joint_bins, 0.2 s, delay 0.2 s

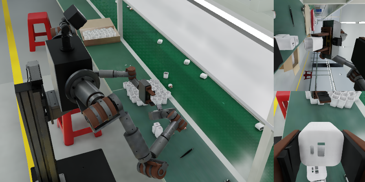R joints -76 65 77 -102 72 73 -53, 424 -113 156, 11 81 -58, 99 -11 3, 35. L joints -99 -92 106 -85 -90 55 -4, 452 26 160, 11 -99 1, 0 1 100, 72. Camera -241 -1458 1342, 30 77 -56, 93 -37 0

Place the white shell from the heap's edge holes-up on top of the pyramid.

145 129 117 125 111 151 146 103 128 129 128 126 128 128 127 255
